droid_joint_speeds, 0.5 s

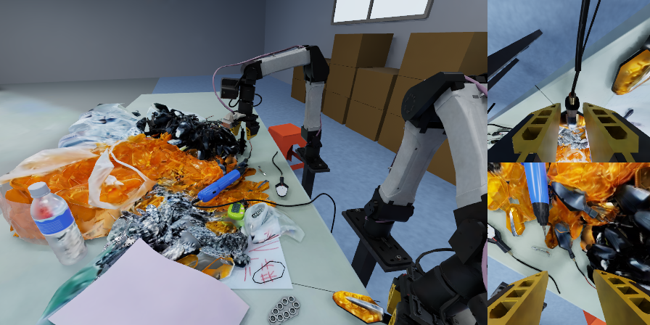R joints 3 94 81 -70 -3 -41, 319 -207 155, 12 5 -99, 69 -72 5, 61. L joints 72 94 57 -57 18 -72, 128 458 59, 27 -15 -95, 58 81 4, 30. Camera 421 641 503, -11 -87 -49, -99 13 -1

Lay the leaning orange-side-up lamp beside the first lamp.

[-0.06, 0.06, -0.17, 0.17, -0.04, -0.39, 0.36, -0.01, 0.05, -0.10, 0.16, -0.01, -0.02, 0.80]
